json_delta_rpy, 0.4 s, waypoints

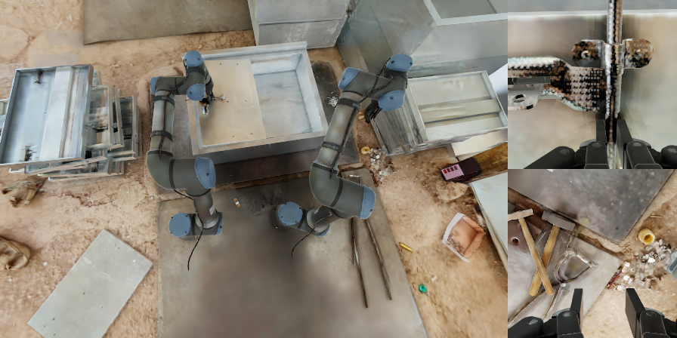R 371 -669 481, -14 -17 -97, 57 -82 6, 35. L 661 75 309, 7 -14 -99, 100 7 6, 11. Camera -109 -14 1374, 30 -9 -95, -11 -99 5

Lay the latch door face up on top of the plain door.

{"right": {"position": {"x": -0.1, "y": -0.1, "z": -0.2}, "rotation": {"roll": 0.0, "pitch": 0.0, "yaw": -0.1}}, "left": {"position": {"x": -15.5, "y": 135.1, "z": 78.5}, "rotation": {"roll": 19.6, "pitch": 0.9, "yaw": 1.4}, "grip": 0.00}}
